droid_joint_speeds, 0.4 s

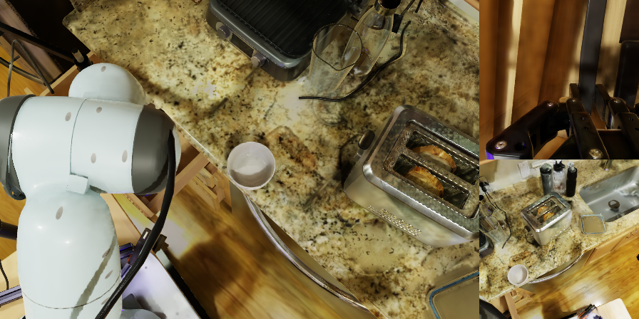R joints 42 41 7 -138 -15 172 133, 229 331 -145, -14 -7 -99, 94 32 -16, 22. Camera 238 -47 1018, 17 22 -96, 79 -61 0

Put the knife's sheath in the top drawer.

[-0.12, -0.27, 0.11, -0.11, 0.03, -0.17, -0.04, 0.65]
